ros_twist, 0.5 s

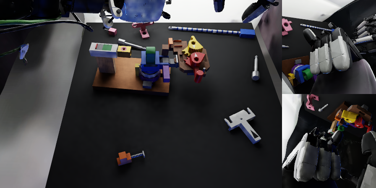R 533 -148 163, -56 44 -70, -60 -80 -3, 39, tips 40 104 68, 43 40 74, 23 74 4, 38 72 -10, 49 71 -26. L 606 51 161, 59 9 -80, 2 -100 -10, 39, tips 33 -104 75, 34 -38 78, 17 -76 7, 31 -76 -4, 42 -80 -24. Camera 138 46 463, 56 0 -83, -4 -100 -3

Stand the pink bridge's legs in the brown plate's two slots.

right_twist: {linear: {x: 0.000, y: 0.000, z: 0.000}, angular: {x: 0.00, y: 0.00, z: 0.00}}
right_gripper: {position: 0.044}
right_thumb: {thumb_x: 0.000, thumb_y: 0.000, thumb_z: 0.000}
right_index: {index_x: 0.000, index_y: 0.000, index_z: 0.000}
right_middle: {middle_x: 0.000, middle_y: 0.000, middle_z: 0.000}
right_ring: {ring_x: 0.000, ring_y: 0.000, ring_z: 0.000}
right_little: {little_x: 0.000, little_y: 0.000, little_z: 0.000}
left_twist: {linear: {x: 0.010, y: -0.008, z: -0.045}, angular: {x: -0.16, y: 0.26, z: 0.24}}
left_gripper: {position: 0.036}
left_thumb: {thumb_x: 0.000, thumb_y: 0.000, thumb_z: 0.000}
left_index: {index_x: 0.000, index_y: 0.000, index_z: 0.000}
left_middle: {middle_x: 0.000, middle_y: 0.000, middle_z: 0.000}
left_ring: {ring_x: 0.000, ring_y: 0.000, ring_z: 0.000}
left_little: {little_x: 0.000, little_y: 0.000, little_z: 0.000}
